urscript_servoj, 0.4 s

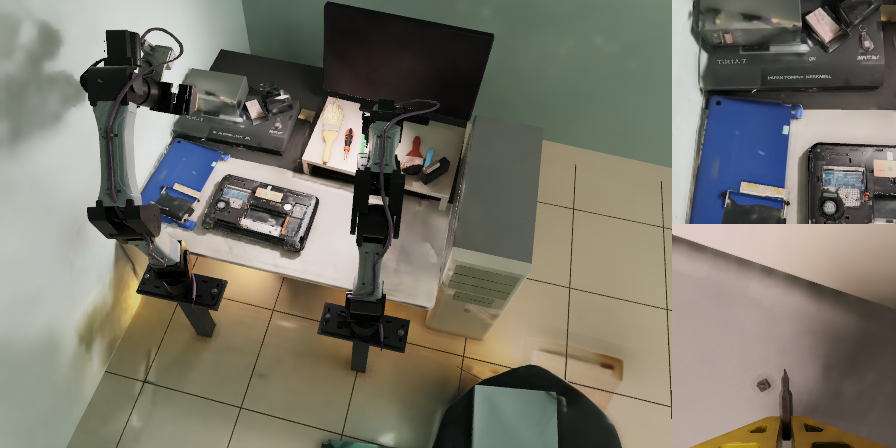R joints 7 101 83 -68 -2 -9, 334 -187 119, 6 4 -100, 26 -97 -2, 3. L joints 15 78 112 -86 10 12, 276 275 375, 62 -2 -78, 0 -100 2, 94. Camera -473 -274 1284, 49 12 -86, 23 -97 0
servoj([0.1137, 1.7656, 1.4470, -1.1894, -0.0341, -0.1490]) # right
rq_move(246) # right
servoj([0.2635, 1.3557, 1.9496, -1.5097, 0.1801, 0.2035]) # left
rq_move(0) # left

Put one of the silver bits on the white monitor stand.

servoj([0.0834, 1.9765, 1.7061, -1.2057, -0.0096, -0.0320]) # right
rq_move(255) # right
